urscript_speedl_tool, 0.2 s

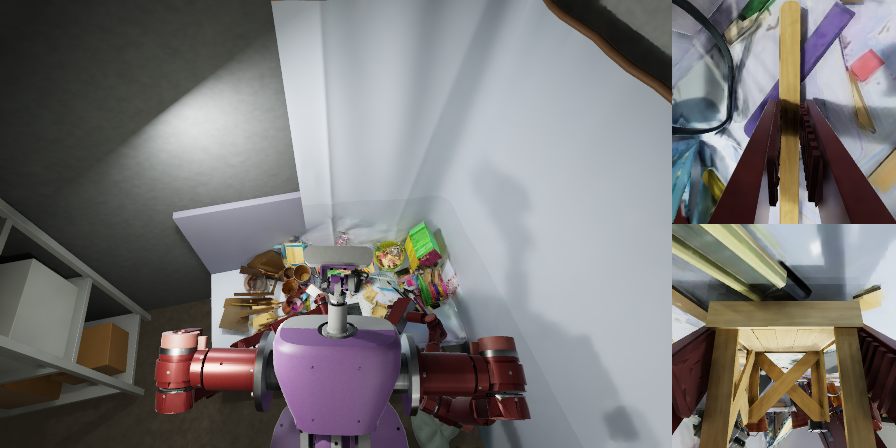R 194 1608 588, -57 74 36, -54 0 -84, 63. L -82 1613 679, 1 90 44, 80 26 -54, 10. Camera 1631, -1 83 56, 100 1 0

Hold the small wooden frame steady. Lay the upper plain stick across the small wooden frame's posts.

speedl(in_tool([0.000, 0.000, 0.000, 0.00, 0.00, 0.00]), a=5) # right
rq_move(90) # right
speedl(in_tool([0.002, 0.001, -0.002, 0.00, 0.00, 0.00]), a=5) # left
rq_move(237) # left
